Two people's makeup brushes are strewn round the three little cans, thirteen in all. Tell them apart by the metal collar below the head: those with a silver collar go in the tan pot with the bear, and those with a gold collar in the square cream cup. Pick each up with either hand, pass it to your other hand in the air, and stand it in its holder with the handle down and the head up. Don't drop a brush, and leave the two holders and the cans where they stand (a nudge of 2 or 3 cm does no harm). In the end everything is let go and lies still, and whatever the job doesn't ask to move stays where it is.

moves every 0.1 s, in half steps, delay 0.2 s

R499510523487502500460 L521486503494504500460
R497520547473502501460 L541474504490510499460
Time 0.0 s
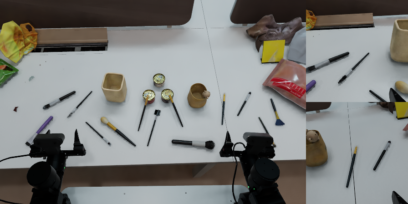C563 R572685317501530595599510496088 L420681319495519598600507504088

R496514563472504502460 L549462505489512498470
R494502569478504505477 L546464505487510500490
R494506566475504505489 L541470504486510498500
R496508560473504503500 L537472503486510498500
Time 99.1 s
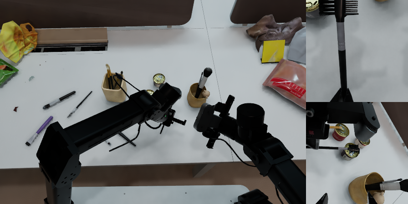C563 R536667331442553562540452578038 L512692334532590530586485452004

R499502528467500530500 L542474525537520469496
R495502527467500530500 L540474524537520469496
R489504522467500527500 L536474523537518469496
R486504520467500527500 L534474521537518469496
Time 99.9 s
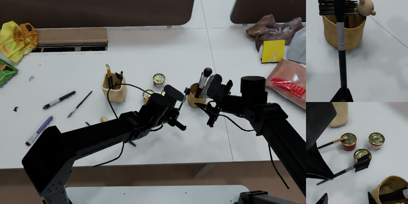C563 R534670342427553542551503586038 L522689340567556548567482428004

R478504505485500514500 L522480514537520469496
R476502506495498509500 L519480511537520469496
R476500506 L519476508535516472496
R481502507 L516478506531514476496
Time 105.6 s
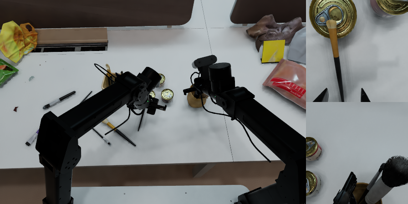C563 R538679367476568570596504529005 L489696344508598517595497469031

R509510508497504497500 L485502493496496507500
R509506508 L487502494498496506500
R508506507 L488502495498496506500
R508508507500502497500 L488502495
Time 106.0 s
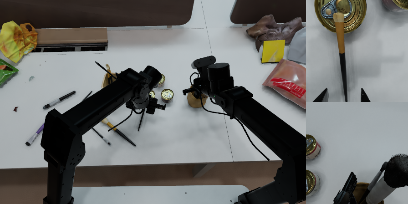C563 R538682367476569568596504529005 L488696344506599515596499471031

R508506507 L491500495
R508500507 L494500498
R506494505
R506494505
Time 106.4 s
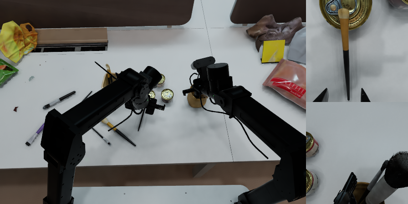C563 R538683367477570567596504529005 L487697343504599514596500472031

R506494505
R506494505
R506496505
R506496505
R505496504
R503498503
hold
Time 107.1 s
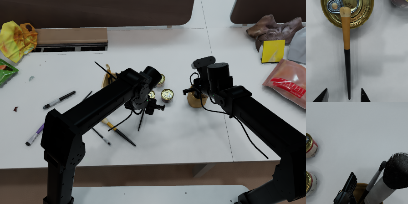C563 R539683368477570568596504528005 L487697343503599514596501473031

hold
hold
R500500500500500500514 L502524501
R500500500500500500513 L502546501
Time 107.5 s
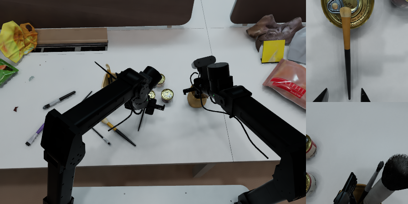C563 R539683368478570568596503528005 L487697343503599514596501473031

R500500500500500500509 L503560503
L505562507
L505546510
L503532508
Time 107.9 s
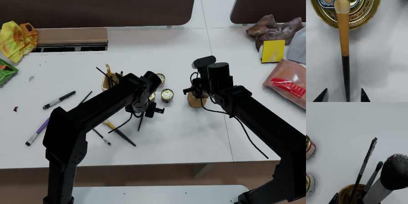C563 R539683368478570568596503528017 L487706343503599513596501473031

L503514505
L503508503
L501504498500502497468
L501504498498502499468
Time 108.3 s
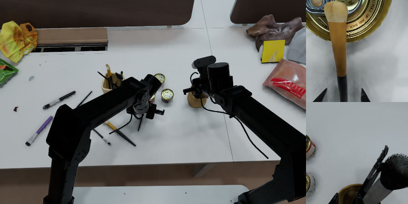C563 R539683368478570568596503528017 L487709344503599514596501473031

L501504498498502499482
L504502498500502500495
L503502500500502500495
L503502500500502500495
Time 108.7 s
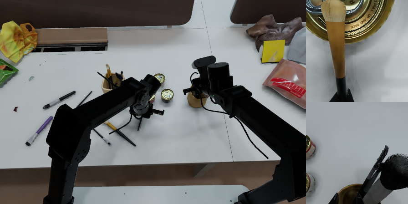C563 R539683368478570568596503528017 L487710344503599513596501473006

R503490484 L501488498
R508478470 L501474498
R519456438 L500434497
R528444416 L500400497
R518464439 L500424497
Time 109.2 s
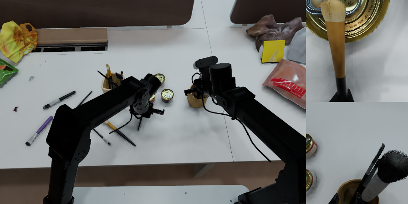C563 R541678363478569569596503528017 L487706344503599513596501473006

R508492472 L497468492
R501514490493500499500 L495498490
R501512493 L497500495
R501510496 L498500496
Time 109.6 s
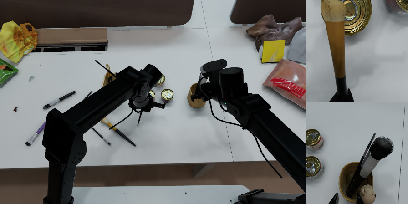C563 R543672356478568570596503528017 L488696345504599514596500472006

R501508496
R500506497
R500504497
hold
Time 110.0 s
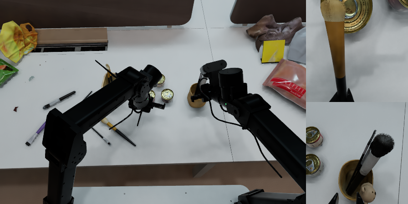C563 R543673356478569569596503528017 L487696344503599513596501472006

hold
hold
hold
R475494495501498514524 L503478505502514491495
R448488490502494528524 L507460511504528483495
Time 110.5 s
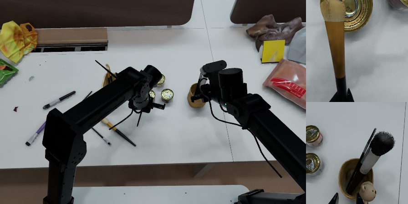C563 R543673356478570568596503528017 L487696344503599513596501472006

R432478487504492538514 L511450515505538478495
R430472490506492539500 L511452518508540478495
R430472490506494539500 L512458513507542480495
R430472490506492539500 L514458512507542477495
